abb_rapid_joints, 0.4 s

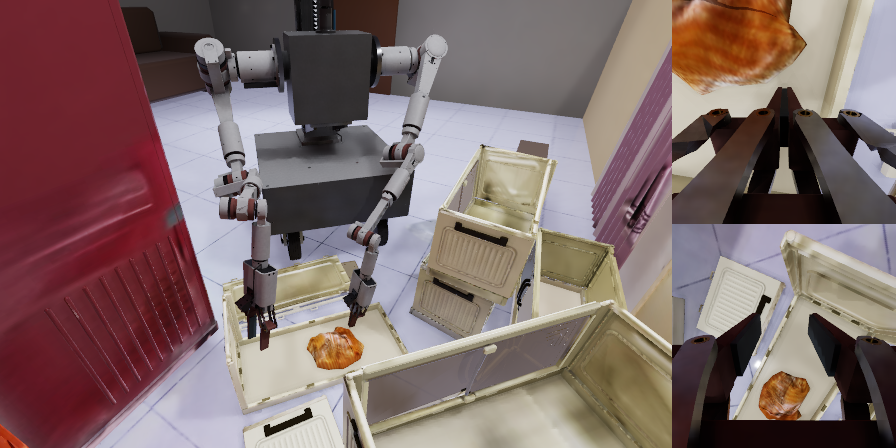R joints 144 -95 -80 -53 -20 89 54, 700 -335 242, 28 -17 -95, -84 -52 -16, 45. L joints -125 -115 149 -23 -26 52 28, 541 -48 24, 6 -21 -98, -97 -24 -1, 0. Camera 1217 -275 906, -80 20 -56, 25 97 0
T_ROB_R: MoveAbsJ [144.2,-95.2,-80.1,-52.6,-19.5,88.7,53.8], vmax, fine, tool0;
T_ROB_R: g_MoveTo 44.5;
T_ROB_L: MoveAbsJ [-125.2,-114.9,148.7,-23.3,-26.5,51.9,28.3], vmax, fine, tool0;
T_ROB_L: g_MoveTo 0.0;

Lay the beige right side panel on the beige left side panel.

T_ROB_R: MoveAbsJ [144.8,-96.9,-72.7,-55.7,-21.7,95.8,43.1], vmax, fine, tool0;
T_ROB_R: g_MoveTo 45.4;
